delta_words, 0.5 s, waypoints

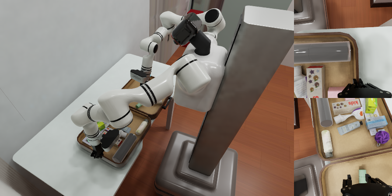R -27 795 777, -12 97 -20, -79 3 62, 41. L -229 851 436, 0 100 0, -48 0 -88, 6. Camera 894, 0 71 70, 100 0 0

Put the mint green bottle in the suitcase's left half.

R right 3 up 2 away 49 tipaway 2 cw 3 tipleft 1 close 1 L close 6
